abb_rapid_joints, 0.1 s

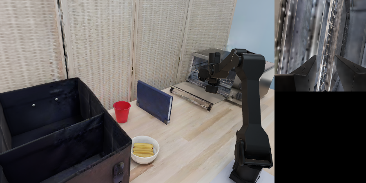R joints -44 128 86 14 24 -80, 387 -470 120, 30 -86 -42, 17 -38 91, 26. Camera -84 541 513, 68 -59 -45, -64 -77 5
MoveAbsJ [-43.8,127.9,86.3,13.9,24.4,-80.0], vmax, fine, tool0;
g_MoveTo 26.2;

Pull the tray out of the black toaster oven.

MoveAbsJ [-44.4,131.6,91.3,12.5,24.2,-80.0], vmax, fine, tool0;
g_MoveTo 26.7;
